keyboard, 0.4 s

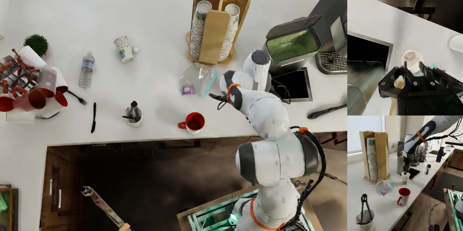R 310 1386 526, -1 100 1, -95 -1 -31, 43. Camera 1517, 0 96 28, 100 0 0

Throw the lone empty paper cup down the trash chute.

> w1
